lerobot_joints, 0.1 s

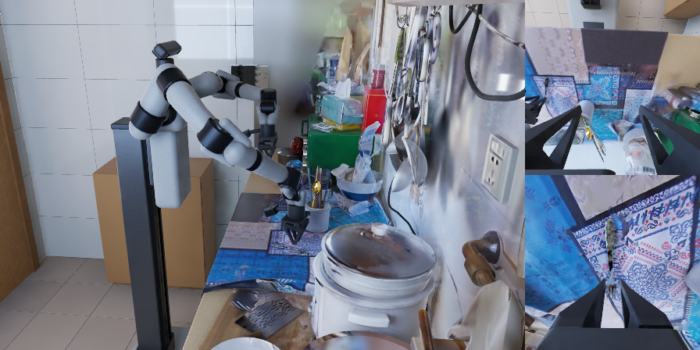R joints -56 32 -79 -75 -40 -24 -53, 432 -125 41, 1 1 -100, 37 93 1, 23. L joints -19 82 -17 -142 -20 -47 -85, 311 181 230, 1 0 -100, -2 100 0, 89. Camera 451 -1475 765, -9 93 -34, 100 10 0
{"right_j1.pos": -55.7, "right_j2.pos": 32.4, "right_j3.pos": -78.8, "right_j4.pos": -75.5, "right_j5.pos": -39.8, "right_j6.pos": -24.1, "right_j7.pos": -53.4, "right_grip.pos": 26, "left_j1.pos": -19.1, "left_j2.pos": 82.2, "left_j3.pos": -16.5, "left_j4.pos": -142.4, "left_j5.pos": -20.3, "left_j6.pos": -46.6, "left_j7.pos": -84.5, "left_grip.pos": 99}

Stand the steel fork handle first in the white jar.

{"right_j1.pos": -55.7, "right_j2.pos": 32.4, "right_j3.pos": -79.4, "right_j4.pos": -75.5, "right_j5.pos": -39.8, "right_j6.pos": -23.6, "right_j7.pos": -53.1, "right_grip.pos": 28, "left_j1.pos": -19.1, "left_j2.pos": 82.2, "left_j3.pos": -16.4, "left_j4.pos": -142.0, "left_j5.pos": -20.2, "left_j6.pos": -47.0, "left_j7.pos": -84.4, "left_grip.pos": 99}
